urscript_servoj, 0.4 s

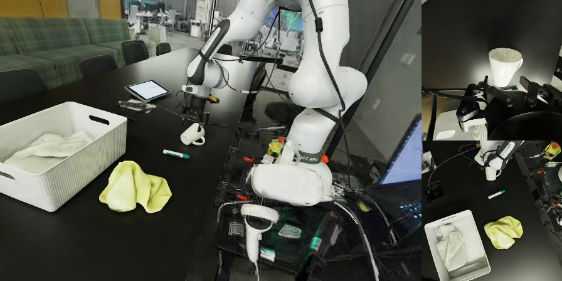R joints -46 29 18 -132 13 155 -114, 456 -191 71, 4 26 -97, -95 31 4, 88. Camera 170 660 575, 18 -83 -53, -95 -29 14
servoj([-0.8116, 0.5137, 0.3223, -2.3034, 0.2219, 2.7033, -1.9892])
rq_move(0)

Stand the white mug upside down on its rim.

servoj([-0.1937, 0.4717, -0.1360, -2.3701, -0.2426, 2.8200, -1.3504])
